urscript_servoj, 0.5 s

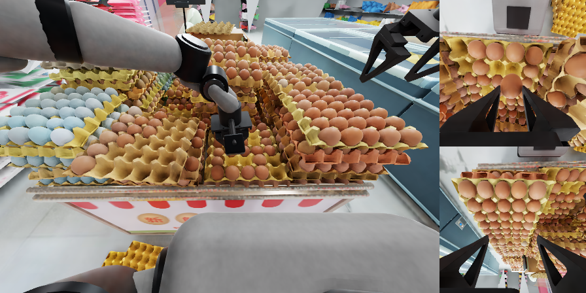R joints -54 106 -11 -121 15 -77 -84, 362 -280 380, 30 -2 -95, 0 100 -1, 89. L joints -102 48 -90 -113 -5 -31 -60, 362 27 184, 2 -10 -99, -5 99 -11, 41. Torso joints 404. Base. Camera 64 60 487, 69 1 -73, 1 -100 -1
servoj([-0.9398, 1.8497, -0.1919, -2.1073, 0.2540, -1.3379, -1.4643]) # right
rq_move(2) # right
servoj([-1.7870, 0.8383, -1.5698, -1.9802, -0.0955, -0.5375, -1.0559]) # left
rq_move(140) # left
set_torso([0.404])
set_base([0.000, 0.000, 0.0000])

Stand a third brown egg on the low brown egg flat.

rq_move(3) # right
servoj([-1.7859, 0.8298, -1.5742, -1.9833, -0.0985, -0.5329, -1.0531]) # left
rq_move(153) # left
set_base([0.000, 0.000, -0.0003])
